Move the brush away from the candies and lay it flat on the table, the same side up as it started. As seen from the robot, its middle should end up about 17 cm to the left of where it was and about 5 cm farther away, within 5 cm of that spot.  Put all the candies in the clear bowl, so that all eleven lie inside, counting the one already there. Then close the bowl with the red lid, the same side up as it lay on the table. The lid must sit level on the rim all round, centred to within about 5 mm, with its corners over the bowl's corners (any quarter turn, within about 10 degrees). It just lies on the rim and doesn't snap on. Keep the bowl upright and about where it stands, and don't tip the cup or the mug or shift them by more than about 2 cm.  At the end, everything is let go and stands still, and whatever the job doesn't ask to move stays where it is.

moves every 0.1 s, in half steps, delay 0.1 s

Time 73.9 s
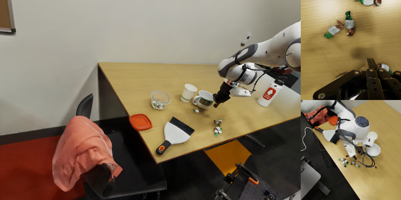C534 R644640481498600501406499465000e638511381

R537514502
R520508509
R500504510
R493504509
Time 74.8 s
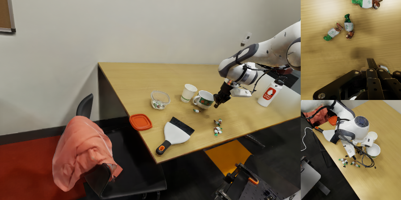C534 R649641480498600499406498465000e639510381

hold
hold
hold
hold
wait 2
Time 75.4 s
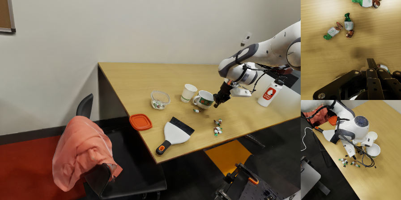C534 R649641480499600500406499465000e638510381

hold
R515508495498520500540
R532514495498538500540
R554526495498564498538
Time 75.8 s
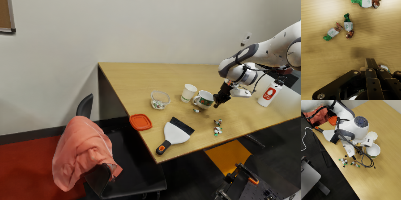C534 R650642479498600500404498471011e638511381

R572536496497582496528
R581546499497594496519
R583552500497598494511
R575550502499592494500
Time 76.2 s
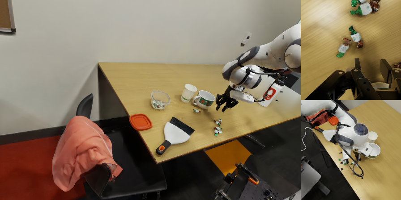C534 R661646477497600499401498514040e638513382

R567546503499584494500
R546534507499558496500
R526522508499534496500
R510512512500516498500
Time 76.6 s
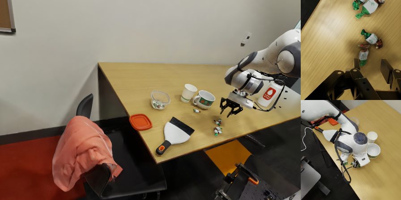C534 R669651476499600499411499545040e638516385

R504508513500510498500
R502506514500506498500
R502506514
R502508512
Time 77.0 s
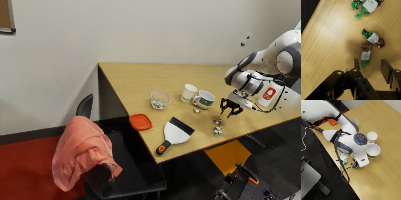C534 R669651476499600500412499547040e638517385

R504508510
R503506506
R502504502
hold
